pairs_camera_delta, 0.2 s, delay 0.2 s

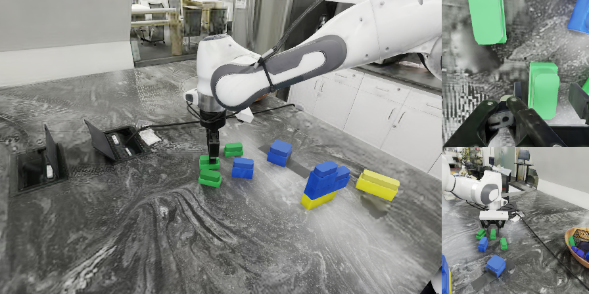R -28 26 755, -4 82 57, 10 57 -81, 56. Camera 499, 4 -82 -57

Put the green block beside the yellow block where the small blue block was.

position x=+2 y=+16 z=+10 rotation rx=+0.1 ry=+0.2 rz=-0.1 grip=-1
